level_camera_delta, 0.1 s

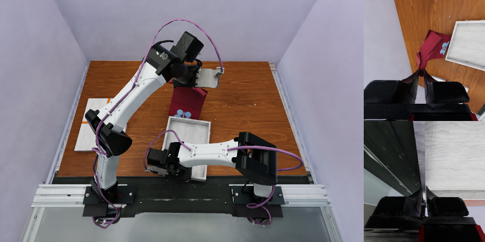R 38 812 190, 5 100 -1, 15 0 99, 8. L 21 559 496, 37 81 46, -11 53 -84, 12. Camera 844, 1 87 49, 100 -2 0

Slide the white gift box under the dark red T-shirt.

R466497500501507505492 L500500500500500500488
